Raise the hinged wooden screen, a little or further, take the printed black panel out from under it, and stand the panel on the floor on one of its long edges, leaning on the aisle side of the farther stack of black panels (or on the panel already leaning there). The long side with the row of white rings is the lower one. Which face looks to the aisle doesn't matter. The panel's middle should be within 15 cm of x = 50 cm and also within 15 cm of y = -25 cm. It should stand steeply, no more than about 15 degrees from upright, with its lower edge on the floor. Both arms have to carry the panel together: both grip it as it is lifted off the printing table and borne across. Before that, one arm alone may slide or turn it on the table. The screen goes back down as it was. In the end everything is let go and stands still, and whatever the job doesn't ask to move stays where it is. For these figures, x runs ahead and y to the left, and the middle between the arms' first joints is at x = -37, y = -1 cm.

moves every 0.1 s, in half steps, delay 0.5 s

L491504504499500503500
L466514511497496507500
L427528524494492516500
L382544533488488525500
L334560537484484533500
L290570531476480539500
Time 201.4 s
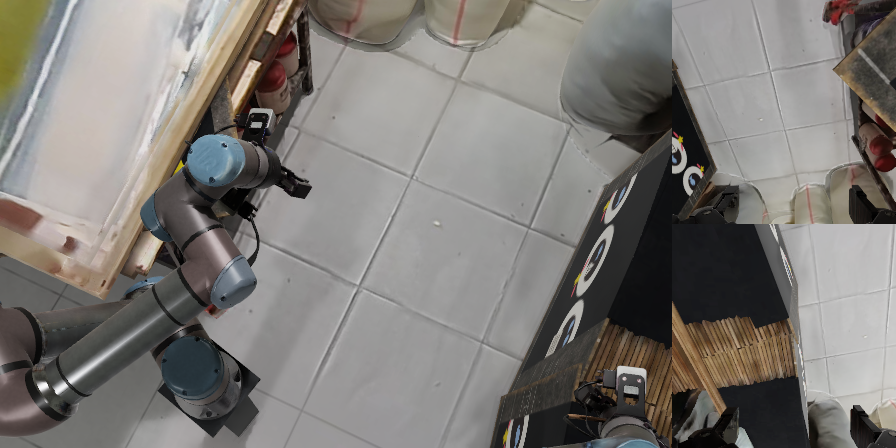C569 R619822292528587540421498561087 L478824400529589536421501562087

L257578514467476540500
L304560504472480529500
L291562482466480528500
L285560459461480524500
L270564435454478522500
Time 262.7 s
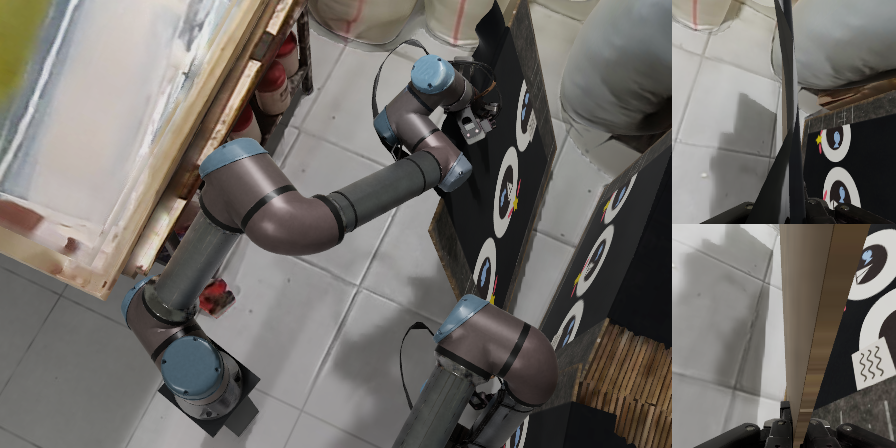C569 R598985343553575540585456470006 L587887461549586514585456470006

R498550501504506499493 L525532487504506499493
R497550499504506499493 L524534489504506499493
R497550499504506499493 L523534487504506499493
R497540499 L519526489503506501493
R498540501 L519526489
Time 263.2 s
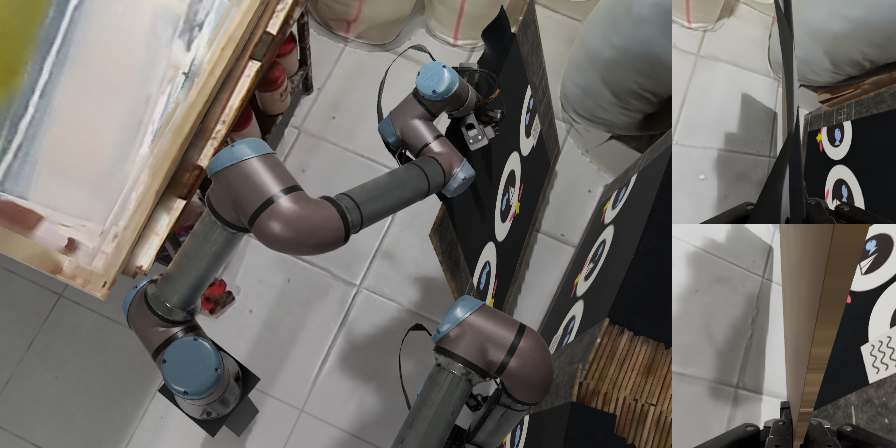C569 R598991343554574540584456468006 L590891459550586514584456468006

R500540500503504501493 L518526488502506499493
R501544502 L520528486503506498493
R501548502504504499493 L521530485503506498493
R500550500 L520532484504506499493
R500550500504504499493 L520532484504506499493
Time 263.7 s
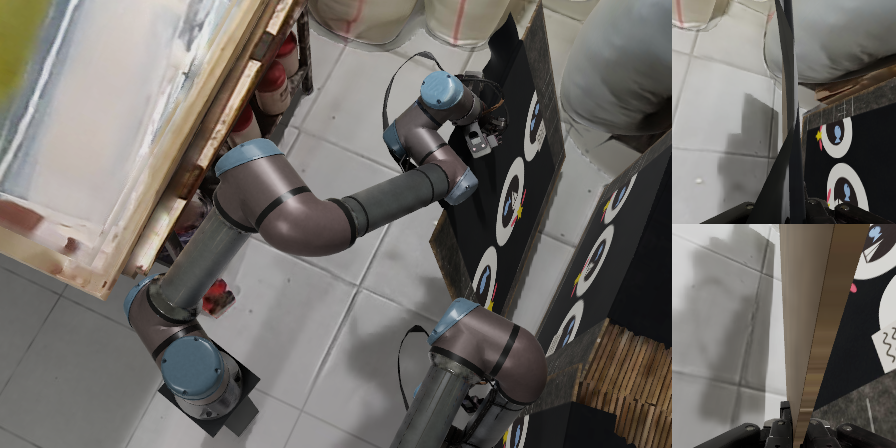C569 R598999344555573540583457464006 L593896458550585514583457465006

R500550500504504499493 L520532484504504499493
R500550500504504499493 L519532485504504499493
R500540500 L516526489
R501540502504504499493 L515526487504504499493
R503540501 L515526487
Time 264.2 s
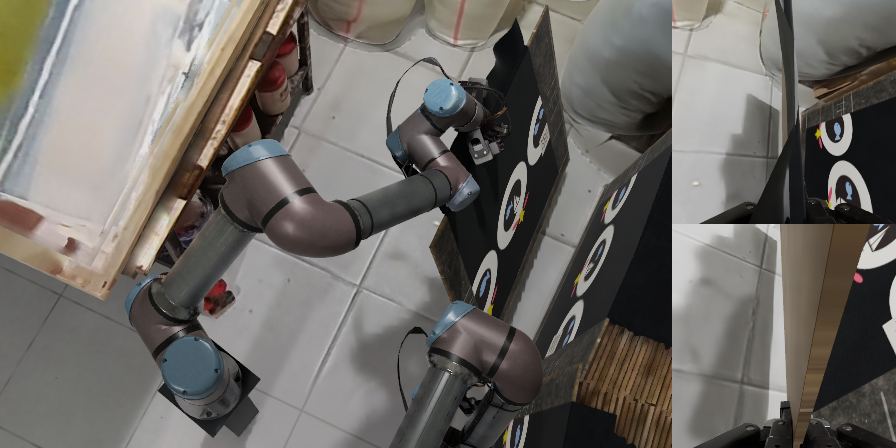C569 R598999344556573540582457462006 L595901456551585514582457462006

R503544501504504499493 L516528484504504499493
R503546501 L516530484504504499493
R503548501504504499493 L517532483504506499493
R503548501504504499493 L517532483503506498493
R503550501504504499493 L517532483503506498493
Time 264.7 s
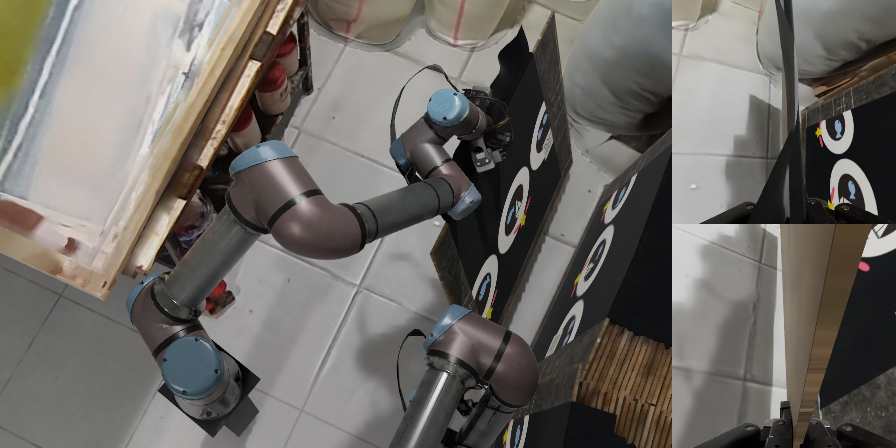C569 R598999344557572540581458460006 L598905454551585515581458460006

R503550501504504499493 L516532481503504498493
R503540501 L514524485
R503540501504502499493 L513524484504504499493
R503540501504502499493 L513524484
R503544501504502499493 L514526481504504499493
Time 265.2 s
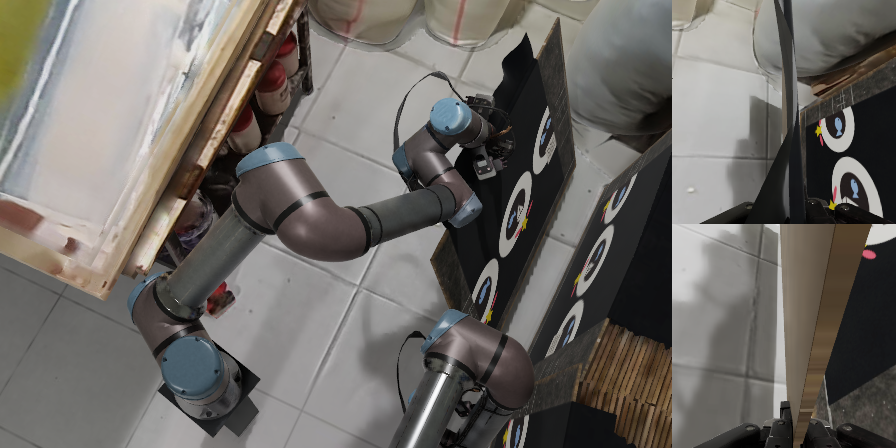C569 R599999344558571540580458457006 L600910452551584516581459457006

R506546501506504498493 L514528481504504499493
R506548501506504498493 L514530481506504498493
R506548501506504498493 L512530479506504498493
R506550501506504498493 L512530479506504498493
R506550501506504498493 L512530479506504498493
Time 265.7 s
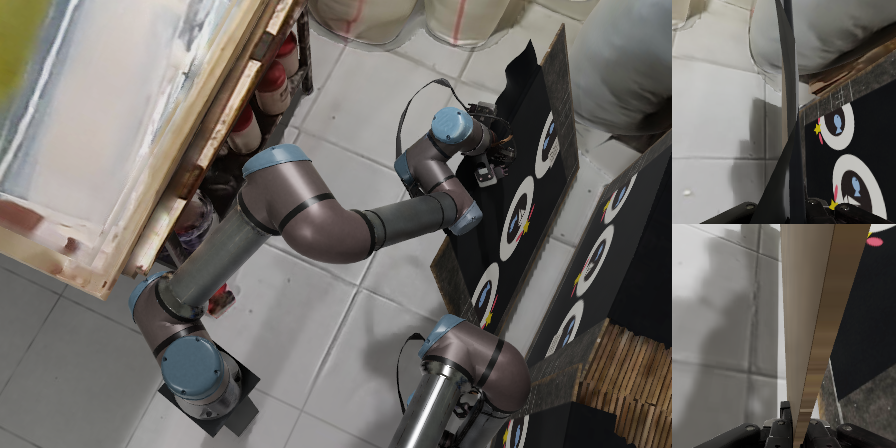C569 R599999344559570541580459455006 L602914450552584517580459455006

R506540501 L510526483
R506540501 L510526483
R506540501 L510526483
R506544501504502499493 L510528483503502498493
R507546500 L511532480
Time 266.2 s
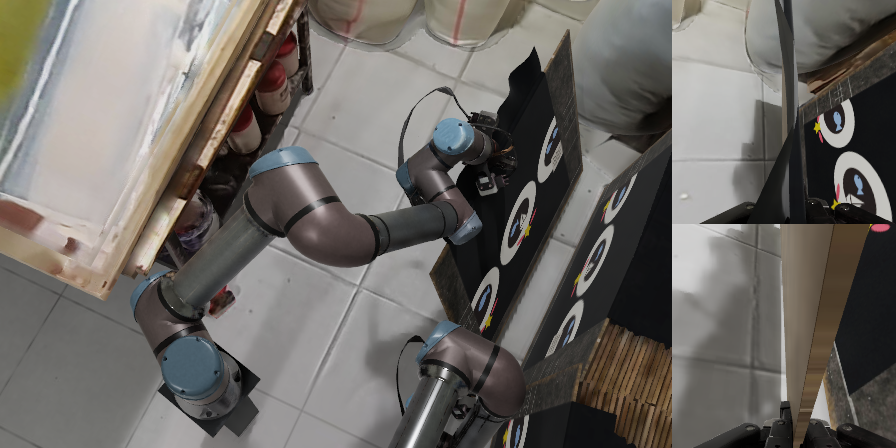C569 R600999344560568542578460453006 L603918447553583518579460453006

R506536501 L509524484
R506534501 L507524485503502498493
R503532501503502498493 L506522488
R503530501 L505522489
R503528501 L504522492
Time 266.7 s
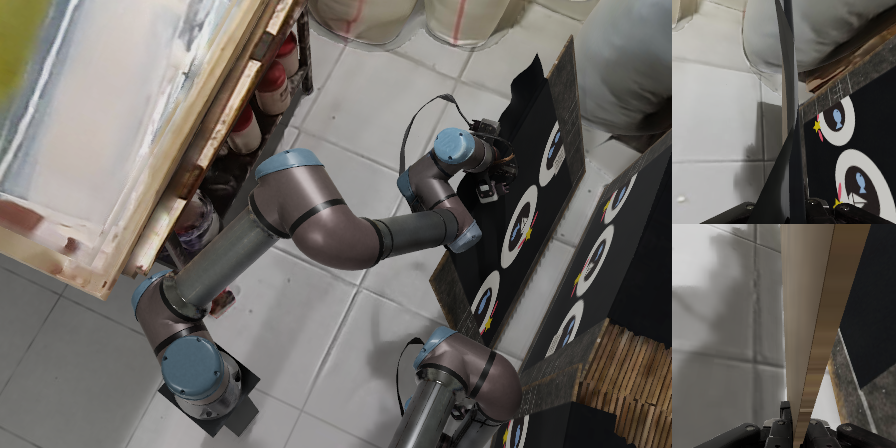C569 R601999345561567543578460451006 L605922445553582519578461451006

R502522499 L503518493
R500516500 L502516496
R500512500 L502510496
R500506500 L501506497
R499504498500500500517 L501504497
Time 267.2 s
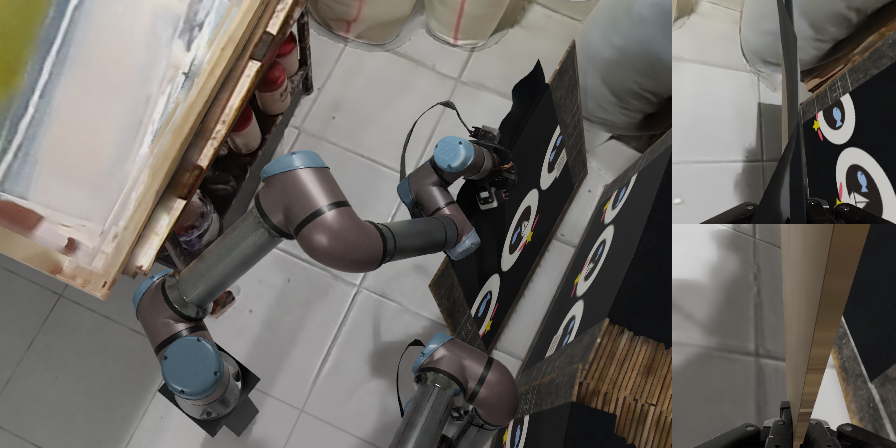C569 R602999345562566543577461450006 L605926443554582520577461450006

R499502498500500500517
R497500499500500500517
R497500499500500500517
R491494494498500501507 L511492495502500503493
R488488489 L519486492503498505493
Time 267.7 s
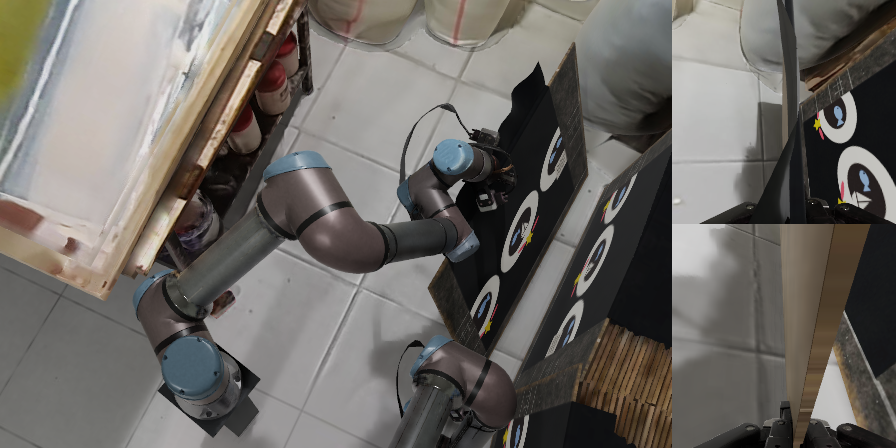C569 R602999345562565543577461449006 L606928443554581520577461450006

R481480484 L527484483506498508493
R479474483 L534478482506496508493
R478470481 L537476477507496510493
R475468481 L539476476507496510493
R480476485 L532478480506498508493
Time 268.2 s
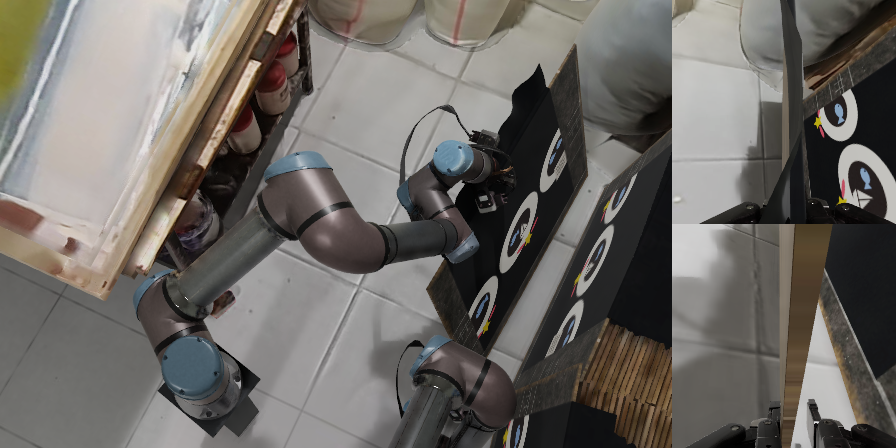C569 R601999345562565543577461449023 L606929442554582520577461450006

R480476485 L532480480505498507493
R480474485 L532482480505498507493
R479472483 L536482478506498505494
R478470481 L538482474507500507494
R476468483 L540482473507500507494
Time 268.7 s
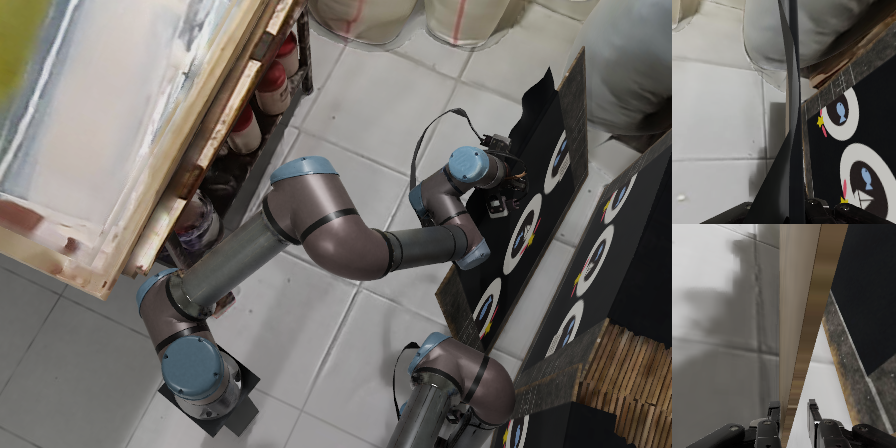C569 R598999343562566543577461449024 L610927439549584523580467450006

R476468483 L540482473507500507494
R480474485 L531486478505500507494
R480474485500500500507 L532486480505500507514
R480472485500500500507 L534488479505500507505
R484478487500500500507 L527490483503500505505
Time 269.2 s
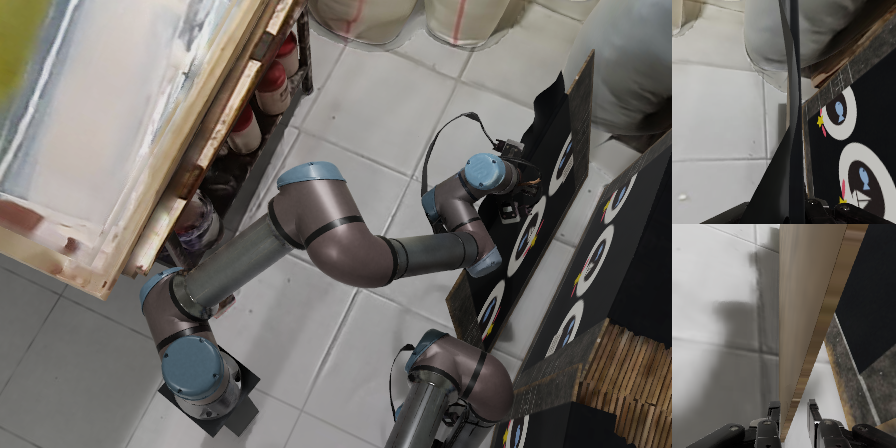C569 R595999341562566543577461449024 L615926436546585526582471450006

R484476487500500500519 L531490481506498505506
R483474485500500500513 L530494480505498507500
R480470485500500500512 L533494474506498508500
R479468483500500500512 L535494473506500508500
R484474487 L528494478505500507500
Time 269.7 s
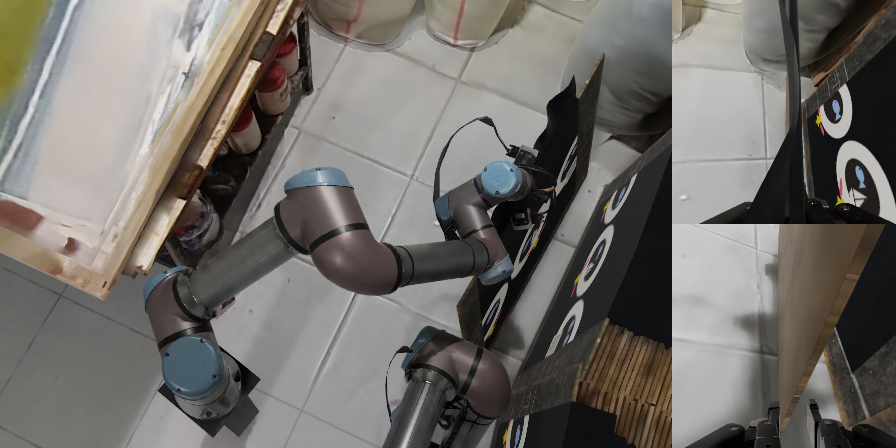C569 R592999339562565543577461449027 L620924432543586528582476449011

R484474487500500500506 L527492476505500507500
R483474485498500501506 L529492475506500505500
R485478489498500501506 L522492480505500504500
R489484491498500501506 L525492476506500505500
R494490495 L526492475505500507500
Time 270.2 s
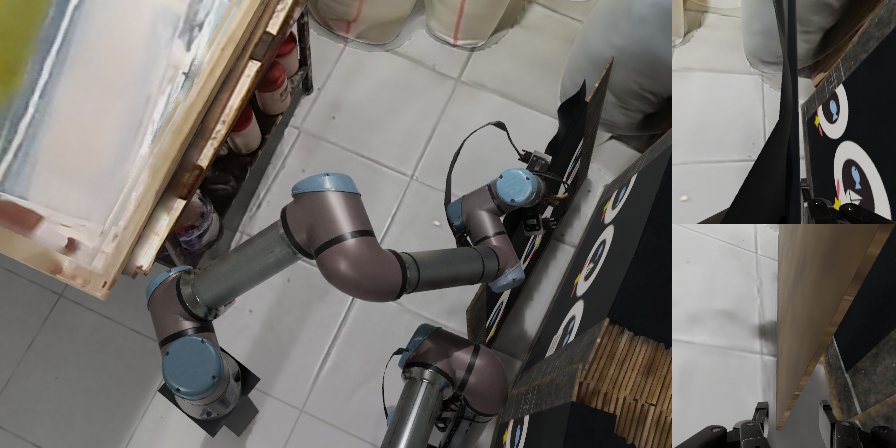C569 R590999337562565543577461449044 L625922429540587530583480449012

R498496497 L528490471505500507500
L530490470506500508500
L532488468506500508500
L532488468507498507500
L532488466507498507500
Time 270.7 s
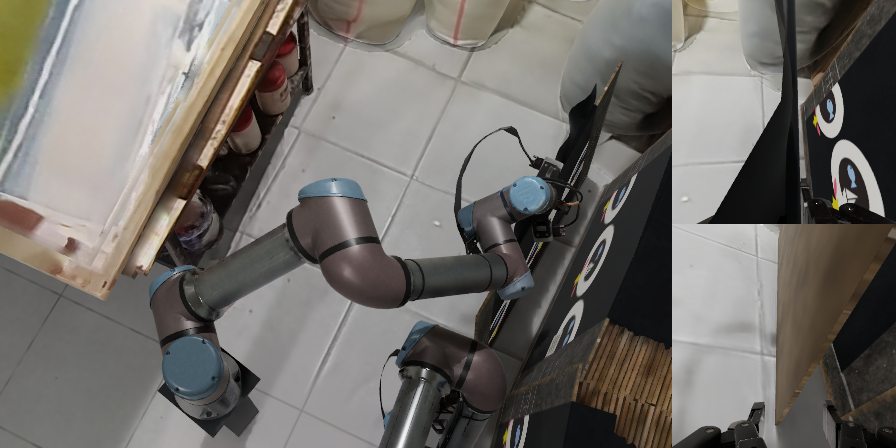C569 R587999335562566543577461450050 L629921425537587533584483448012

L532488466507498507500
L527492472505500507500
L527492472505500507500
L527492472505500507500
L530492470506500508500
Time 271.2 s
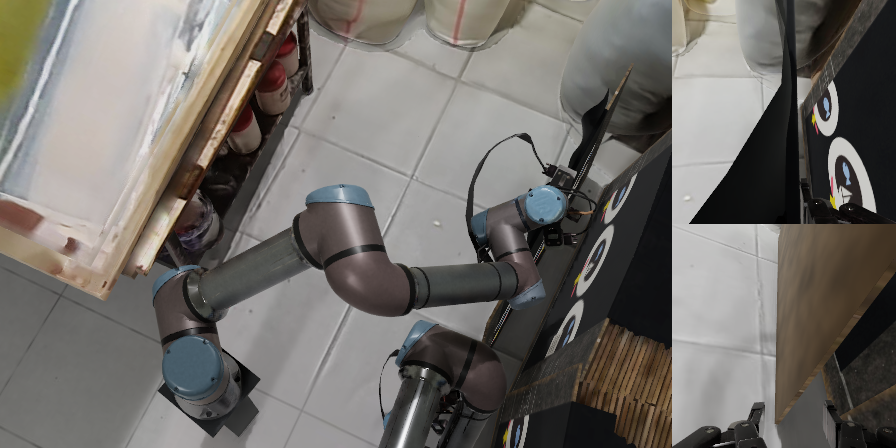C569 R587999335562566543577461450050 L633919421534587535584488448012

L532492468507500507500
L533492467507500507500
L533492467507500507500
L533494467507500507500
L533494467506500508500
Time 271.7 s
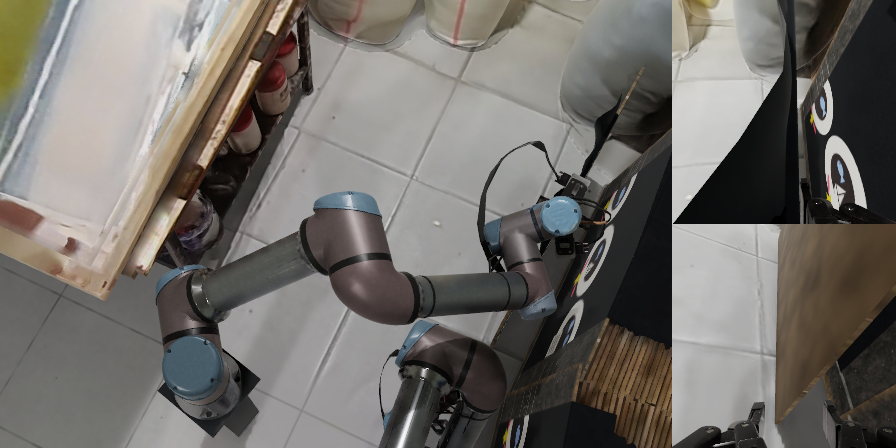C569 R587999335562566543577461450050 L637918416531587538585492448012

L527494472505500507500
L527494472505500507500
L528496471506500508500
L530496470507500507500
L532496468507500507500
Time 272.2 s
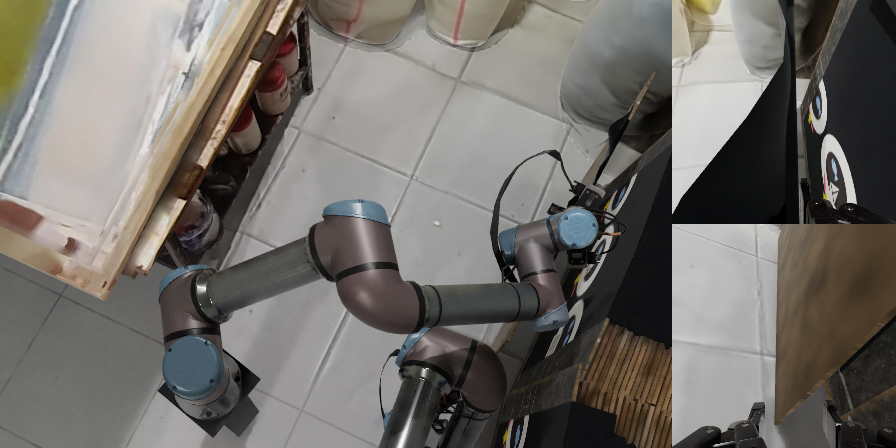C569 R587999335562566543577461450050 L642916411528587541585497447012

L532496468507500507500
L528496471506498505500
L528498473505498507500
L525498476505498507500
L524498479505500507500
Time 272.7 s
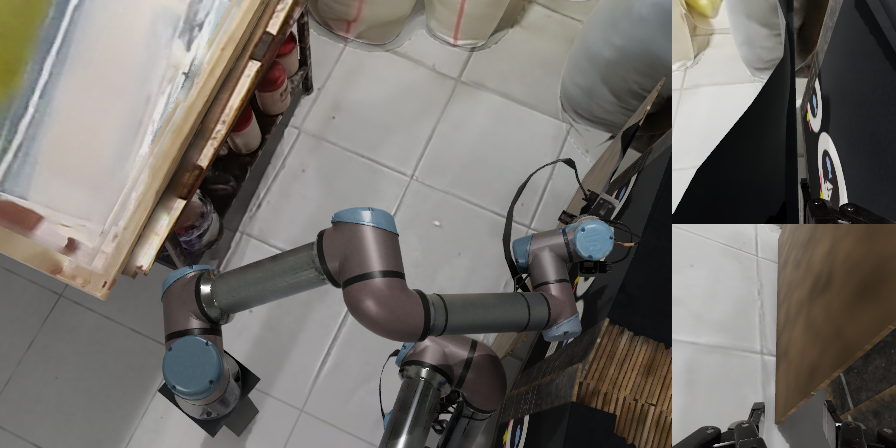C569 R587999335562566543577461450050 L647915406525587543585502447012

L521498481503500505500
L517498483
L516498484503500505500
L514500485
L513500486
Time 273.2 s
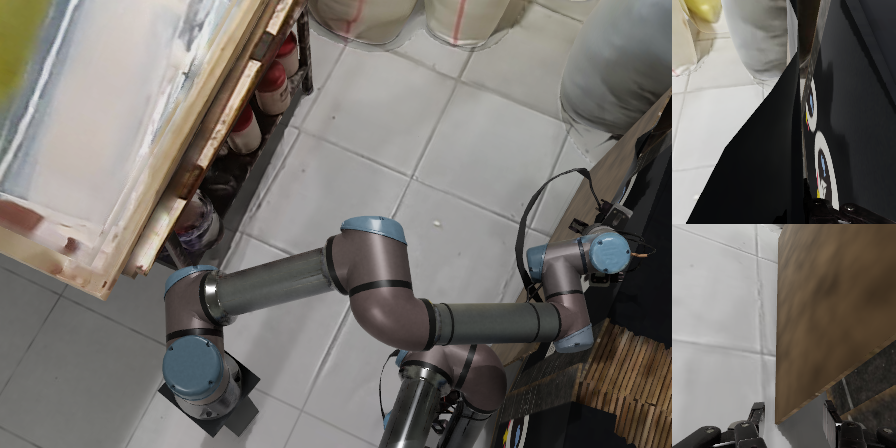C569 R587999335562566543577461450050 L651915402522586546585506448012

L512500489
L510500490504500502500
L510500490
L509500492
L507502493
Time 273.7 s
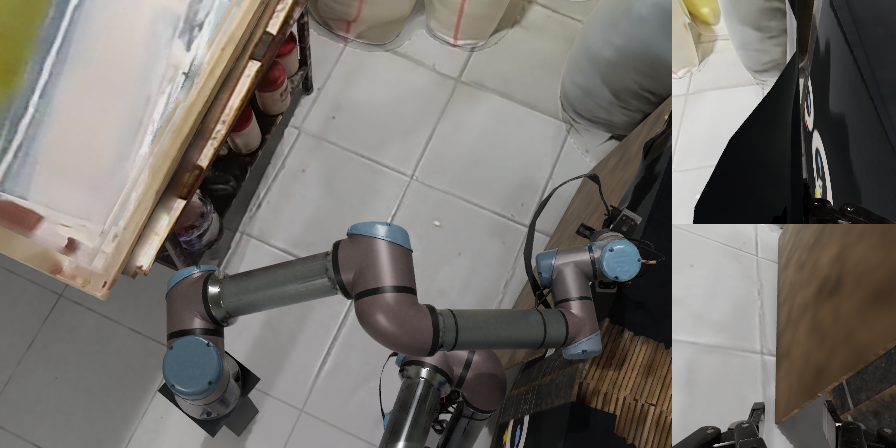C569 R587999335562566543577461450050 L654914399520586547585509448012

L507502493
L505502494501500502500
L505502494
L507500495
L507500495502500503500
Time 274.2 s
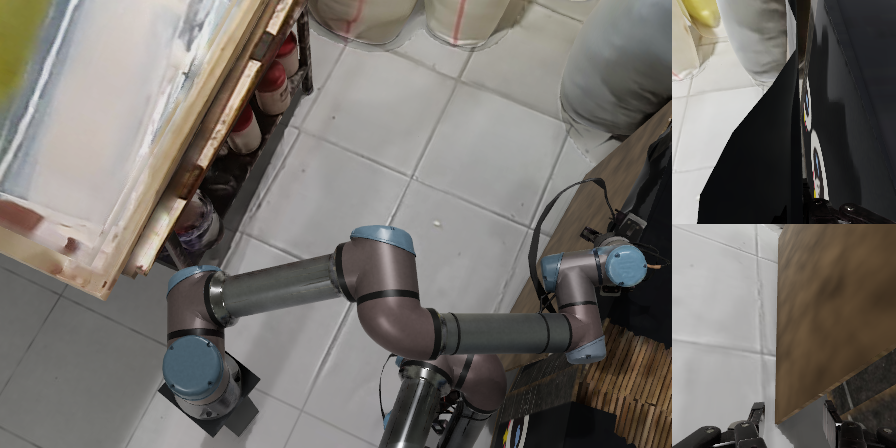C569 R587999335562566543577461450050 L656914398519585548585510448012

L507500495
L507500495
L504500495
L504500495
L504500495
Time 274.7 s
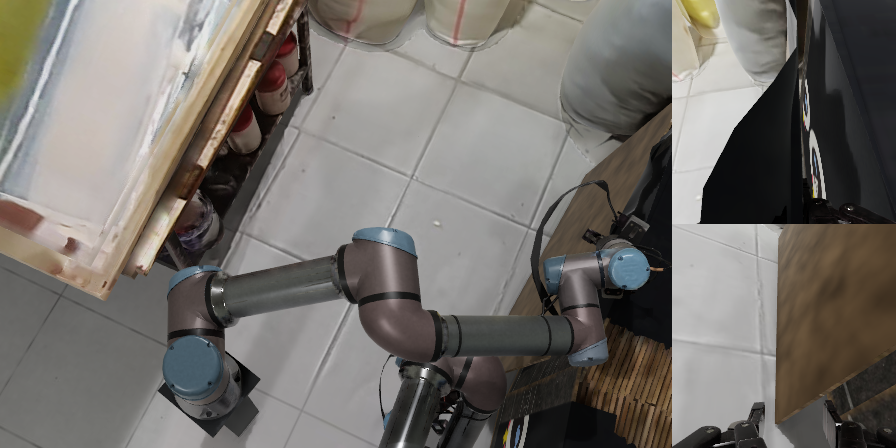C569 R587999335562566543577461450050 L657914396519585548584511448012

L505502497
L503502498
hold
hold
hold
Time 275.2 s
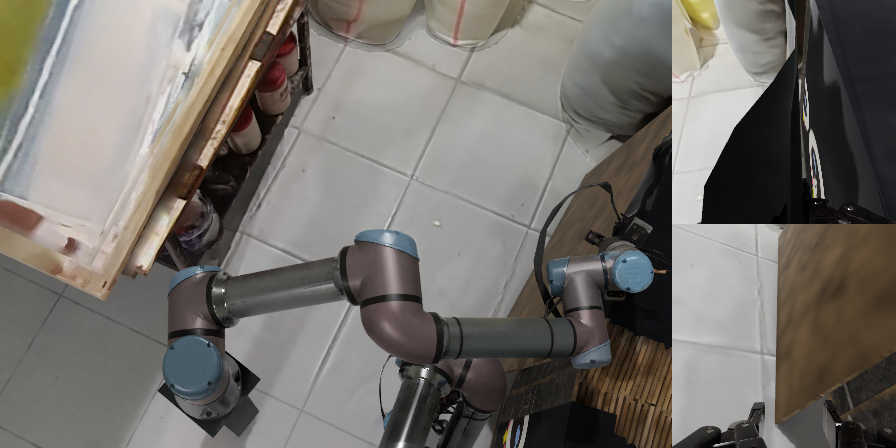C569 R587999335562566543577461450050 L658914396518585549584512448012

hold
L502498499501500502500
L503494498
L506482491504500502500
L508472487
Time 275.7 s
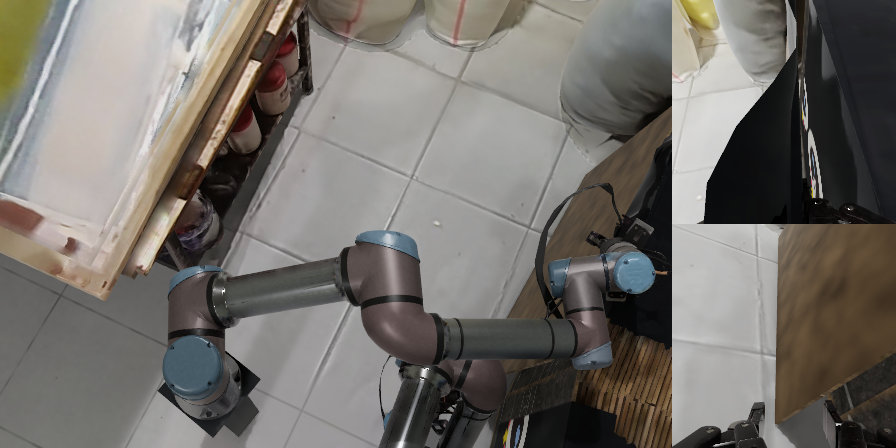C569 R587999335562566543577461450050 L658914395518585549584512448012

L510464483
L510464483503500501500
L509460484
L505458487
L500456490502500499505
L497452492502500499505
L492446496501500497528
